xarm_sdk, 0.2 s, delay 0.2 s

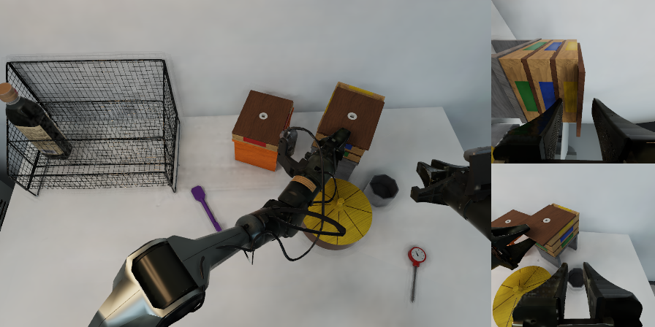R 313 -337 248, 84 10 -53, 12 -99 0, 21. L 417 -206 195, 76 -65 -2, 1 -1 100, 36. Camera 25 15 792, 50 -3 -87, -5 -100 0
right.set_servo_cartesian([313.1, -337.4, 248.2, 179.9, -57.9, 6.7])
right.set_gripper_position(177)
left.set_servo_cartesian([417.0, -206.2, 194.6, 90.9, -0.3, 49.2])
left.set_gripper_position(309)

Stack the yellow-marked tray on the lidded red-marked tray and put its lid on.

right.set_servo_cartesian([313.1, -337.4, 248.1, 179.7, -57.9, 6.8])
left.set_servo_cartesian([415.2, -205.7, 197.1, 90.2, -0.1, 49.7])
left.set_gripper_position(300)
